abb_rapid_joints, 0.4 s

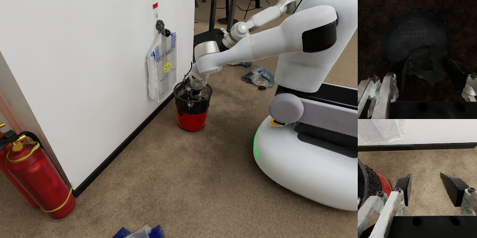R joints 5 31 -58 109 109 -17 52, 536 -229 326, 59 1 -81, 1 -100 0, 48. L joints -12 -76 83 -64 -132 29 -39, 503 15 122, 12 -10 -99, -25 -97 6, 58. Camera 8 1025 983, 39 -65 -65, -86 -51 0
T_ROB_R: MoveAbsJ [4.6,31.0,-57.7,109.5,108.7,-16.9,52.2], vmax, fine, tool0;
T_ROB_R: g_MoveTo 48.3;
T_ROB_L: MoveAbsJ [-11.7,-75.5,82.9,-64.3,-132.0,29.5,-39.0], vmax, fine, tool0;
T_ROB_L: g_MoveTo 58.3;

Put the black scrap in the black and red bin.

T_ROB_R: g_MoveTo 50.2;
T_ROB_L: MoveAbsJ [-7.8,-79.0,84.8,-55.1,-128.8,30.4,-33.4], vmax, fine, tool0;
T_ROB_L: g_MoveTo 17.0;
